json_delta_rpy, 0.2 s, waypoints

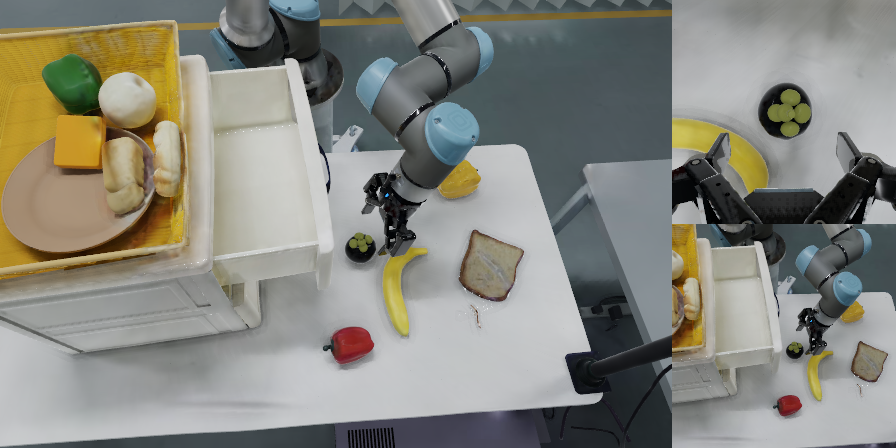R 416 381 101, 16 -24 -96, -73 -68 5, 88. Camera 801 474 862, -43 -19 -88, -42 91 1

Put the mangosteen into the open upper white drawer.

{"arm": {"position": {"x": 1.7, "y": -4.2, "z": -16.9}, "rotation": {"roll": -0.2, "pitch": -0.1, "yaw": -0.2}}}
